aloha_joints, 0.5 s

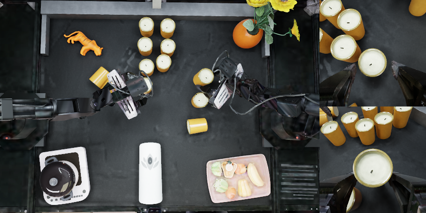R joints -20 -13 63 45 -10 -27, 137 -159 75, 35 64 -68, 81 -57 -12, 49. L joints 6 5 39 -101 -19 92, 108 47 85, 37 -59 -71, -89 -44 -10, 54. Camera -9 6 856, 7 -3 -100, 0 -100 3
[0.097, 0.092, 0.686, -1.761, -0.332, 1.599, 0.98, -0.345, -0.224, 1.106, 0.792, -0.179, -0.472, 0.88]

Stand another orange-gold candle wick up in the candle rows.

[0.159, 0.008, 0.769, -1.487, -0.188, 1.639, 1.00, -0.319, -0.021, 0.845, 0.445, -0.025, -0.285, 0.11]
